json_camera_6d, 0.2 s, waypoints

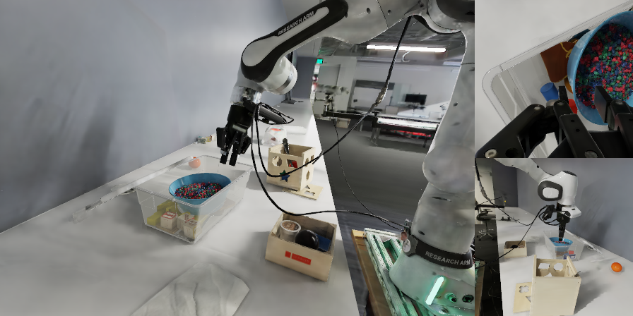R -28 9 735, -28 96 4, -68 -16 -72, 34. Camera 366, 9 -95 -29
{"arm": {"position": [-0.028, 0.009, 0.735], "rotation": [0.679, 0.228, -0.697, -0.679, -0.165, -0.715], "gripper": 0.034}}

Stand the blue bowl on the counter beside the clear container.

{"arm": {"position": [-0.037, 0.040, 0.737], "rotation": [0.679, 0.224, -0.699, -0.682, -0.159, -0.714], "gripper": 0.034}}
